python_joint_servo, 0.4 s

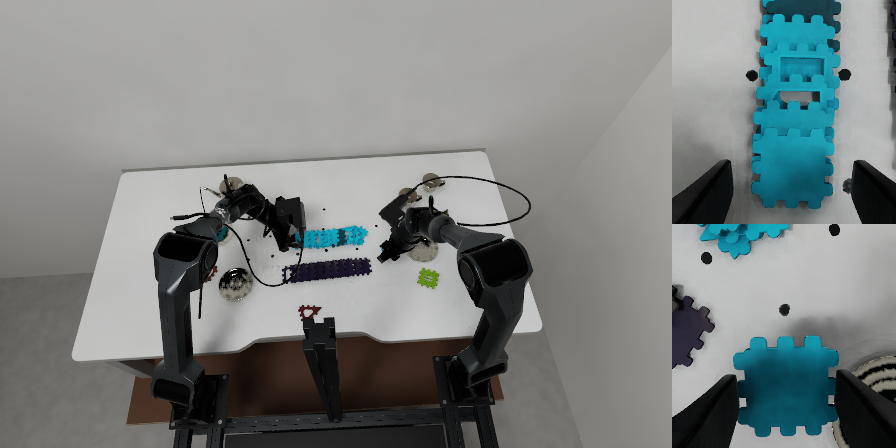R joints 18 104 -55 13 30 -33, 337 -188 62, 24 18 -96, 62 -79 1, 52. L joints -16 127 -88 -37 50 92, 409 73 45, 2 -48 -88, -100 -6 0, 66. Camera -161 -19 1024, 52 -1 -86, -7 -100 -2
right.servo_j([0.306, 1.823, -0.960, 0.234, 0.516, -0.581])
right.gripper.move(0.052)
left.servo_j([-0.275, 2.214, -1.527, -0.637, 0.865, 1.611])
left.gripper.move(0.066)

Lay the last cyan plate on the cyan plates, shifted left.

right.servo_j([0.508, 2.107, -1.465, 0.364, 0.785, -1.016])
right.gripper.move(0.044)
left.servo_j([-0.087, 2.003, -1.334, -0.485, 0.746, 1.187])
left.gripper.move(0.067)
